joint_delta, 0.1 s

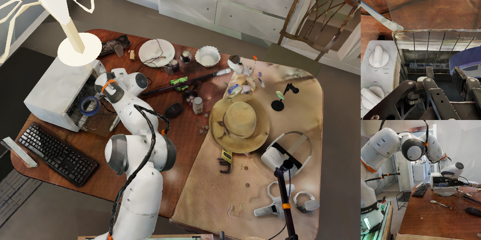R joints -18 55 36 -86 32 152 -97, 769 234 120, 27 68 -68, -93 36 -1, 33. Camera 39 -172 1251, 45 1 -89, -1 -100 -1

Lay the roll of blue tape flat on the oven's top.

R666417345509387450728534
